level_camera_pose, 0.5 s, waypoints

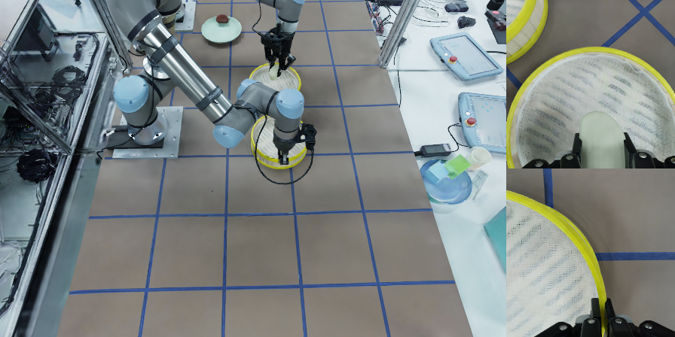R 96 943 560, 0 100 0, 2 0 -100, 7. L 84 893 946, -17 97 -19, -76 0 65, 36. Camera 1009, -1 87 48, 100 1 0
R524736390500600500502500400007 L521723486483597481424500565036

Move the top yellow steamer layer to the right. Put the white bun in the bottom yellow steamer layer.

R524729390500600500502500400030 L521739486484597481424500565036
